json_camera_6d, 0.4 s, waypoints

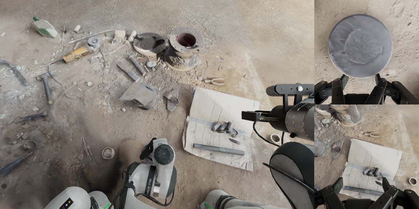R 359 35 541, 0 -3 100, 100 1 0, 89. L 25 319 814, 0 42 91, 59 -73 34, 65. Camera 893, 0 -42 -91
{"right": {"position": [0.359, 0.035, 0.541], "rotation": [0.006, -0.999, -0.034, 1.000, 0.006, 0.001], "gripper": 0.089}, "left": {"position": [0.025, 0.319, 0.814], "rotation": [-0.805, -0.537, 0.251, 0.593, -0.730, 0.340], "gripper": 0.065}}

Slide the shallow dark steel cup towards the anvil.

{"right": {"position": [0.359, 0.035, 0.541], "rotation": [0.006, -0.999, -0.034, 1.000, 0.006, 0.001], "gripper": 0.089}, "left": {"position": [0.008, 0.309, 0.818], "rotation": [-0.805, -0.537, 0.252, 0.594, -0.729, 0.340], "gripper": 0.065}}
